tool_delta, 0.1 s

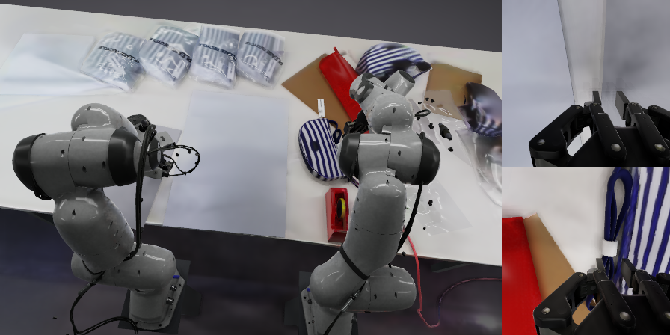R 443 1050 707, -30 95 -8, -92 -31 -25, 32. L -347 1097 552, -1 100 -1, -98 -1 21, 29. Camera 1126, 2 88 47, 100 -2 0

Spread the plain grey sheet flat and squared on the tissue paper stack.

R500500500500500500500 L498501504501499500471
